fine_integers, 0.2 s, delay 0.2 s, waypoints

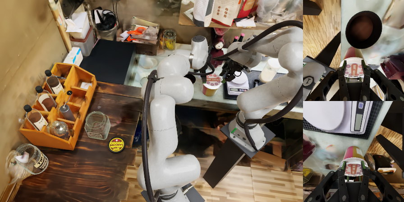R 300 -428 134, 19 27 -94, -82 57 0, 50. L 374 -326 134, -15 -21 -97, 82 -57 -1, 50. Camera -187 540 1253, 46 -36 -82, -61 -79 0
29984,-42826,13393,-13122,25139,2167,5013,37369,-32569,13357,26643,13943,-3546,4973

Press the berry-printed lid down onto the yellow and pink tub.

29862,-42682,12792,-13127,25150,2202,5226,37083,-32512,12134,26630,13938,-3530,5241
